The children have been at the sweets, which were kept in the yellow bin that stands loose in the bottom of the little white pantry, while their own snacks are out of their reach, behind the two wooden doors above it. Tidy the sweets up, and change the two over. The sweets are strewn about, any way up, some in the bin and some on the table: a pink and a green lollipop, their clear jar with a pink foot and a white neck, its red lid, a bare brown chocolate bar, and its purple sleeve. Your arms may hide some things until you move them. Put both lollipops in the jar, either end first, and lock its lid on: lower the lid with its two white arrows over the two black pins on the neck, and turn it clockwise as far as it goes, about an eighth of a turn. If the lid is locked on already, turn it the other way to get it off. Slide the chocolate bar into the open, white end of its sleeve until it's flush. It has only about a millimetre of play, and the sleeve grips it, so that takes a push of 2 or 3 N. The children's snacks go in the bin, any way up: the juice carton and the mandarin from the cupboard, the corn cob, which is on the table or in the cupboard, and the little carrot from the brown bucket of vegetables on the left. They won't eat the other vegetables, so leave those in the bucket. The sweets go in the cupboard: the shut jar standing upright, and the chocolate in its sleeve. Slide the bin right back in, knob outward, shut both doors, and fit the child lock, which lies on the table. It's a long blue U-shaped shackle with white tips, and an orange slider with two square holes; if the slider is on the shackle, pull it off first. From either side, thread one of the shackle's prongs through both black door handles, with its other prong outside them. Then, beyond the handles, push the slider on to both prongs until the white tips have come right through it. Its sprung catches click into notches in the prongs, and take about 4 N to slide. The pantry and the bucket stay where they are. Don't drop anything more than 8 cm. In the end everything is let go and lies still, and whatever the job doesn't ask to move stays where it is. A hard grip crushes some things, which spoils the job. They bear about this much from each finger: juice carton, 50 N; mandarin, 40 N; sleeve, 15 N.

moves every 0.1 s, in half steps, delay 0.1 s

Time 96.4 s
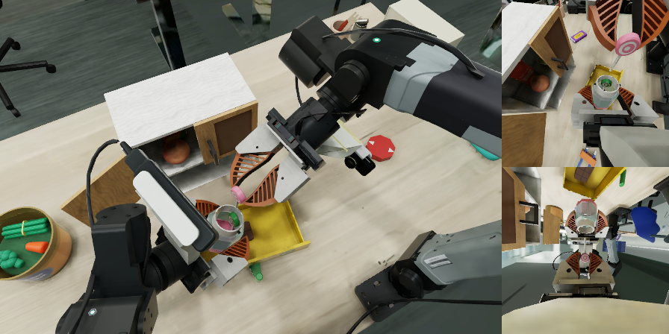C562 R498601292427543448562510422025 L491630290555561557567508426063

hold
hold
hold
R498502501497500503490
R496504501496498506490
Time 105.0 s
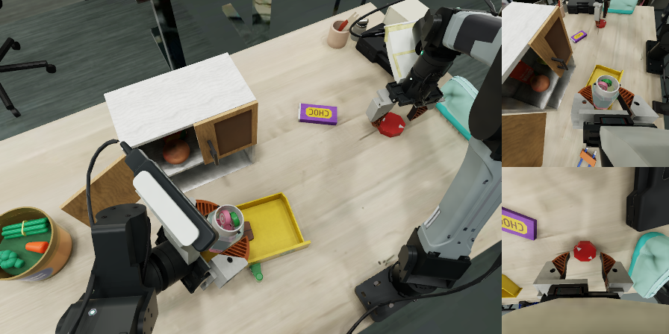C562 R590656365499600495596502528085 L491630290555561557567508426063

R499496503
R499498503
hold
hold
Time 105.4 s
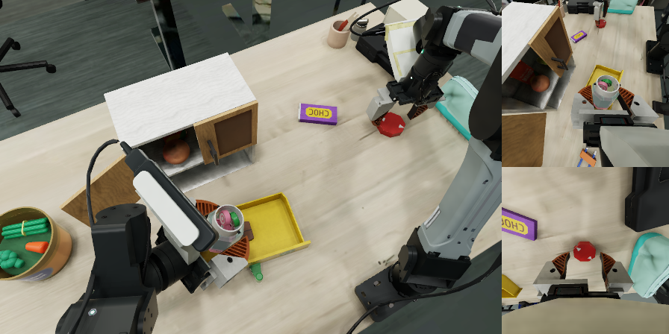C562 R590655365499600496596502528085 L491630290555561557567508426063

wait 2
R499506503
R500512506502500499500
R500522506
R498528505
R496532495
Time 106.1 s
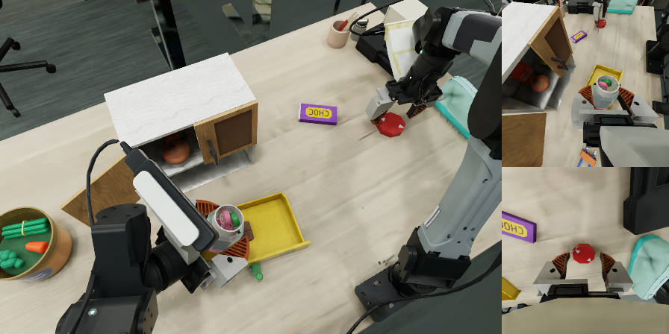C562 R591656368500600498596501528085 L491630290555561557567508426063

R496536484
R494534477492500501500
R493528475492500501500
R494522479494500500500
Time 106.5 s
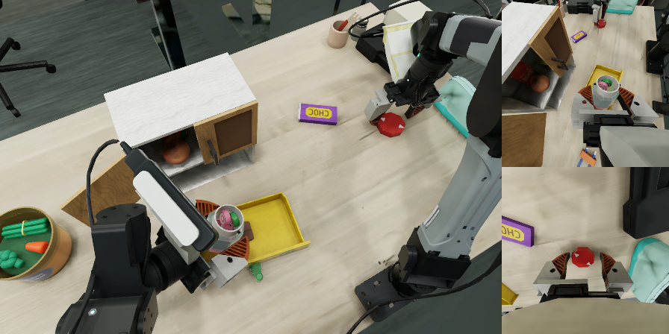C562 R591659368500600498596501528085 L491630290555561557567508426063

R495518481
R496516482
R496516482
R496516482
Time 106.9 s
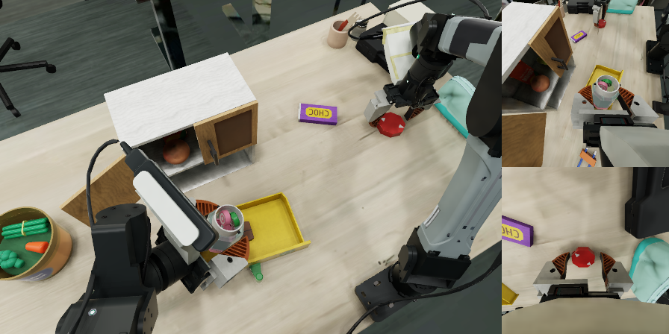C562 R590660367499600497596501528085 L491630290555561557567508426063

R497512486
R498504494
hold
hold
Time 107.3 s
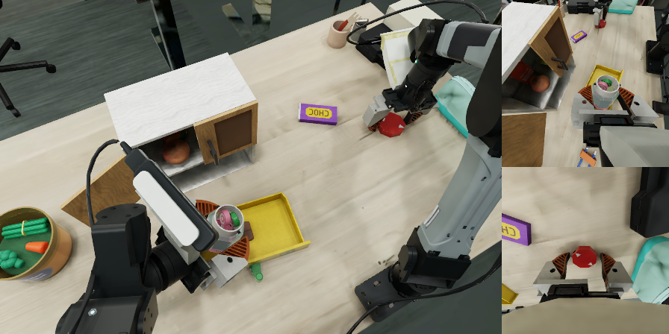C562 R590661365499600496596502528085 L491630290555561557567508426063

hold
R502500499500500500462
R500500500500500500462
R500498500500500500482
R500498500500500500486
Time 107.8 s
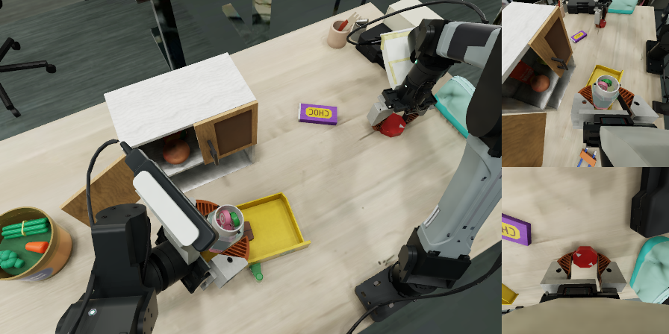C562 R590661365499600496596502528063 L491630290555561557567508426063

R501498502500500500486
R500500500500500500486
R499492496498500501490 L491492533508488505490
R499486492496500501490 L483486564517474511490
R498468490 L489482591528456519490
R501450496498500501490 L500488600532444524490
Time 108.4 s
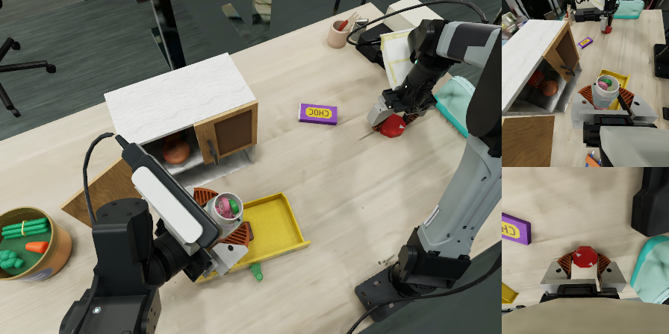C562 R590661363499600493596503528063 L492624300549553569571522433063

R501432508 L518504591534436528490
R502420529512500498490 L520526578529430532490
R504424539518500498490 L508546567521430535490
R502434535519500499490 L492548565518428538490
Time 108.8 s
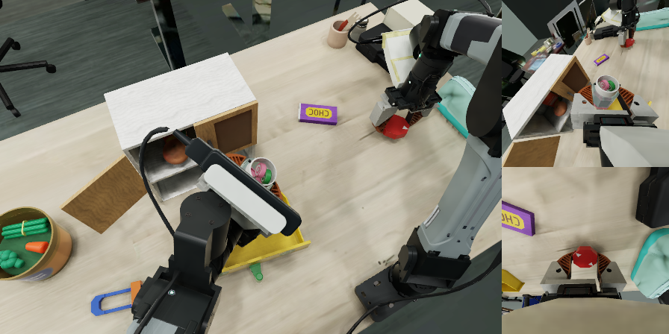C562 R590656362498599489596505528063 L506623313529540587577544454063

R488438519516502503490 L478540551511442530490
R473440508515502505490 L483518540510458522490
R440426486514502514490 L479488529510472509490
R406418464512500521490 L483478523510480505490
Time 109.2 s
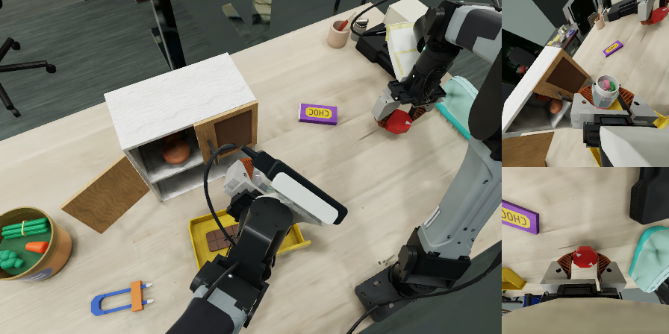C562 R588651362498600491596505527063 L507633317507542590576556468063

R378412440510498528490 L485476516509484501490
R365412428510498533490 L488480515507488502490
R361412423510498535490 L492482514506490500490
R361414423510498535490 L494482513506490500490
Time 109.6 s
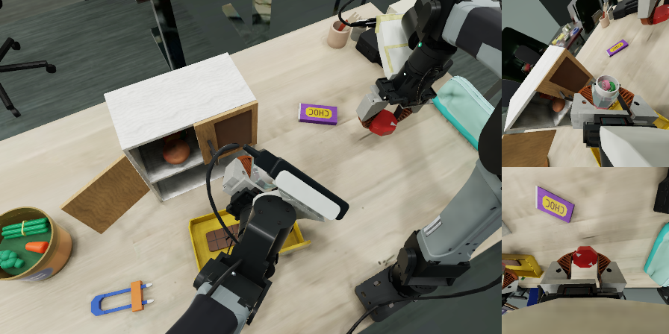C562 R569639350486599494594515530063 L506631318504541591577557471063

R360414419509498537490 L495488508504492501490
R363416416508498540490 L496494506504494501490
R366416413505496543490 L497498503
R367414410506496545490
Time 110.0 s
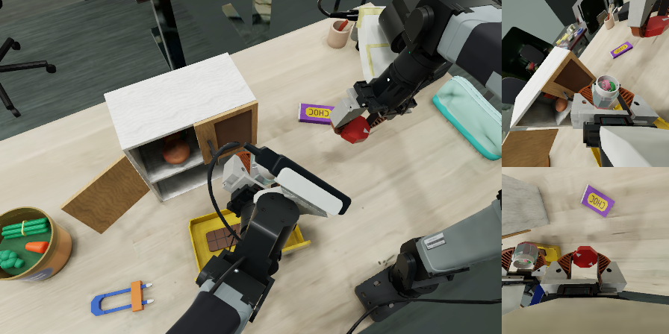C562 R546626336468595499588530537063 L505630320501538592578558475063

R368414407504492545490
R369412409504490545490
R383426424505490543490
R396442431503492537490
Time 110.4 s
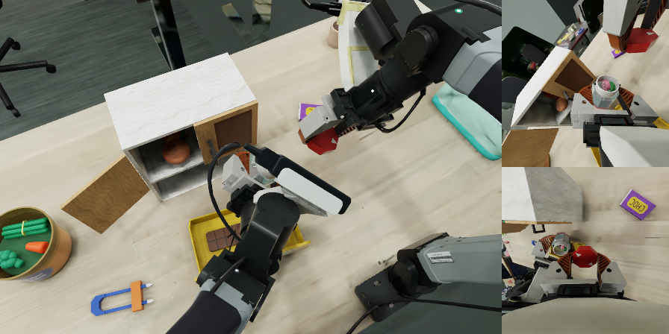C562 R528615325451587502578543545063 L505630320500538592578558476063

R423476447499494526490
R441500462497496516490
R461520474495498508490
R471526479495500504490
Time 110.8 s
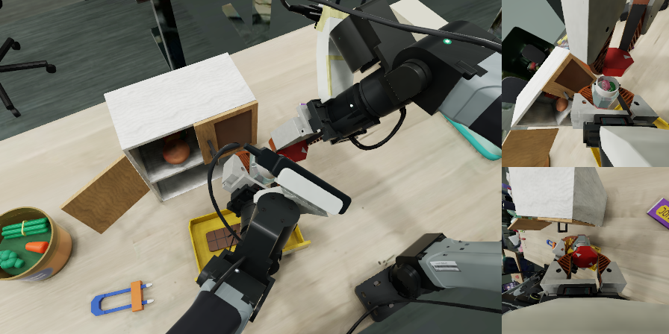C562 R517615320443582501572550548063 L505630320501538592578558476063

R482522481496500501490
R489516483496498499490
R494506489
R496498495
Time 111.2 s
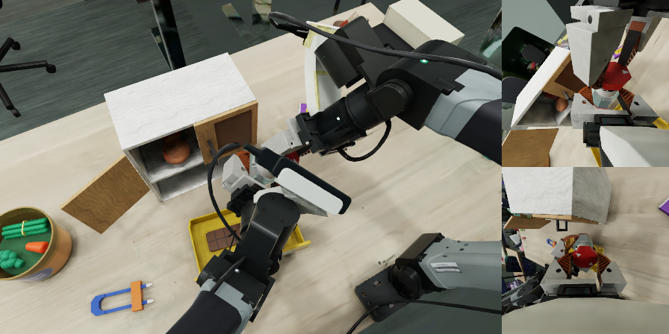C562 R515619317443582498572551547063 L505630320501538592578558476063

R496498495
R496498495
R496498495
R497498497
R497496497
R497496499
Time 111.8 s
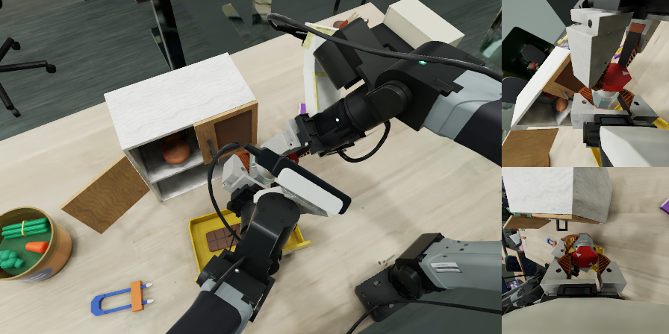C562 R514619317443582498572551547063 L505630320501538592578558476063

R497496499
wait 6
R498498501
R496500501
R492502501
R491506499
R494510496
R498514494
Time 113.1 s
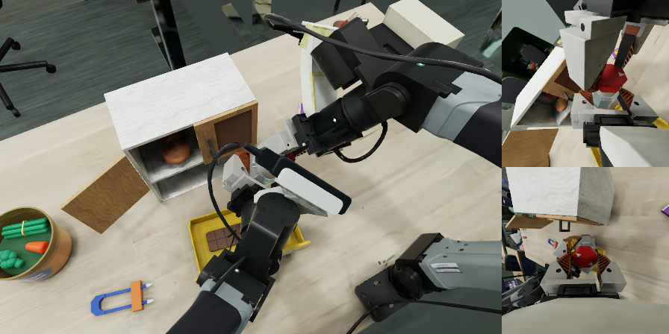C562 R513619317442581499570551549063 L505630320501538592578558476063

R501514496497502497490
R504510499
R503508501
R503508501
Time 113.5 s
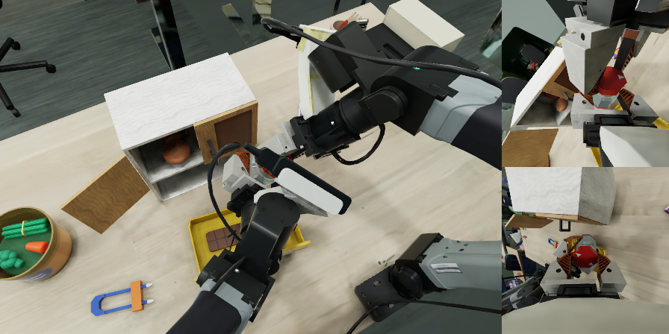C562 R512619317442581498571551549063 L505630320501538592578558476063

R504508501
R504508501
R503504501
hold
hold
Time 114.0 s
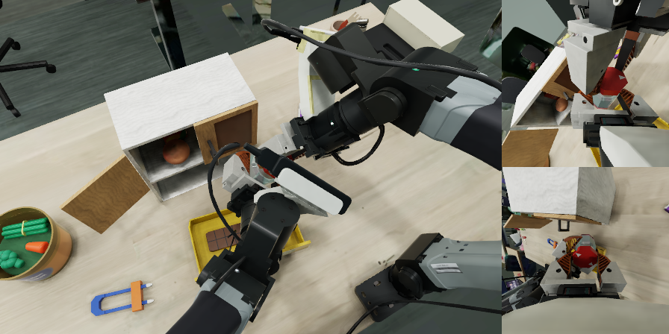C562 R513620317443582498571551548063 L505630320501538592578558476063

hold
hold
R500502500
hold
R503502501
R503504501
R503504501
R503504501
R503504501
R503504501
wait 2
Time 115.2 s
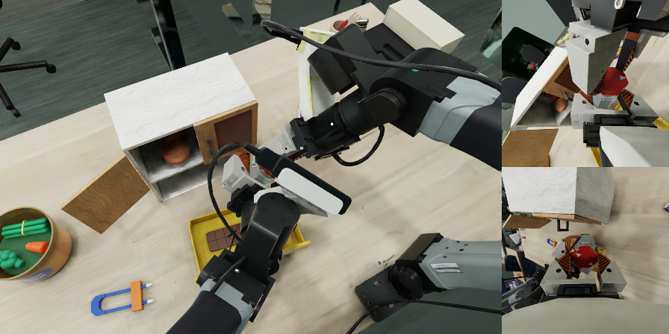C562 R513621316443582498572551548063 L505630320501538592578558476063

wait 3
R498500501498498501490
R496502501
R495502504
R491504505
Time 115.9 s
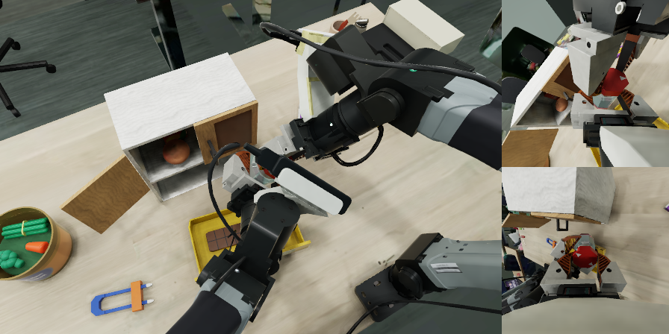C562 R513621317443582497571551548063 L505630320501538592578558475063

R488506507
R487508505
R488512502
R492510503498502501490
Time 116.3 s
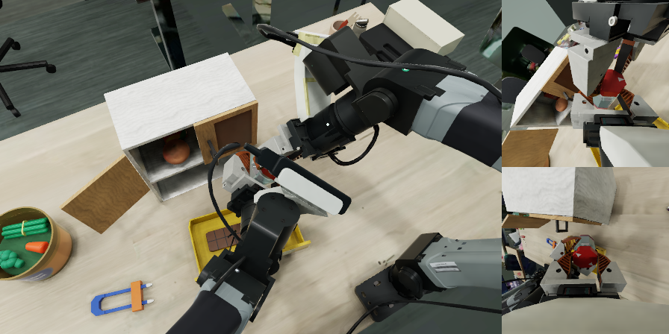C562 R512623317443582496571552548063 L505630320501538592578558475063

R494508502
R496506501
R497504503
R499504503
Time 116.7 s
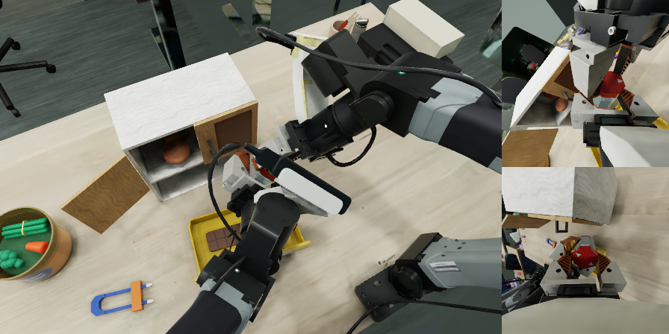C562 R511623317442582496570552548063 L505630320501538592578558475063

R499502503
R499502503
R499502503
hold
hold
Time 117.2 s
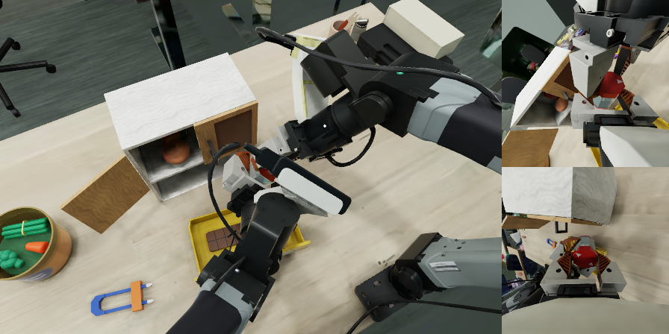C562 R511624317443582496571552547063 L505630320501538592578558475063

hold
hold
R497498503496508501490
R495498504491518503490
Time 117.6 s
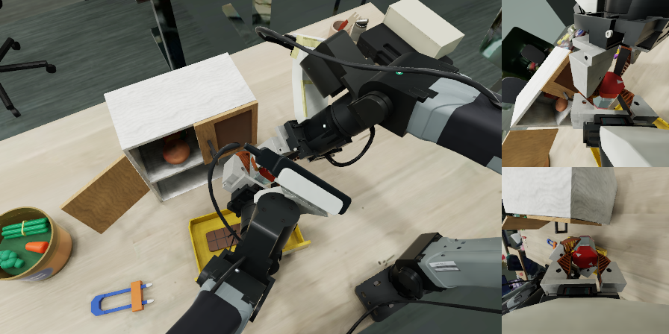C562 R511624317443582496571553546063 L505630320501538592578558476063

R496498501476538504490
R500500500465556504490
R502500499451572505490 L504500499
R506498498444584503490 L506498500
